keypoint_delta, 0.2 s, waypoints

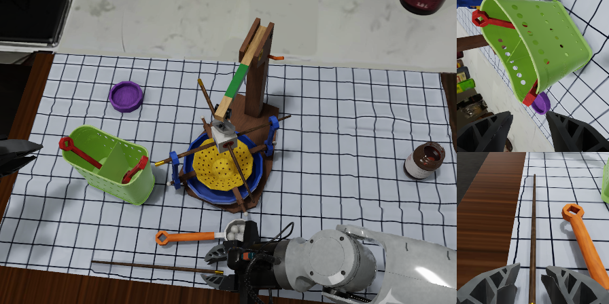R -32 763 123, -79 61 7, 9 -1 100, 25. L -328 626 290, 58 63 52, -62 75 -21, 29. Camera 806, 0 91 42, 100 0 0

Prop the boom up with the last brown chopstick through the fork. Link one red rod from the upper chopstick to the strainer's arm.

R500500500500502505499501496 L499500500513498488486503512
